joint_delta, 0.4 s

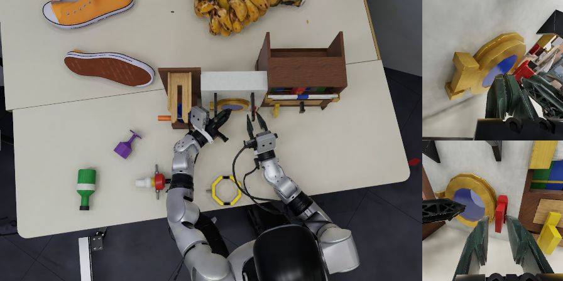R joints -21 -7 26 3 10 2 -25, 384 -59 80, 100 9 1, 9 -100 1, 23. L joints -57 25 -41 54 -69 7 -45, 415 4 81, 52 -85 -7, -71 -48 51, 0. Camera 140 118 1106, 19 -4 -98, -21 -98 0

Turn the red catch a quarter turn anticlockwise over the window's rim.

R483500492526508489505483 L505501501486500495525500
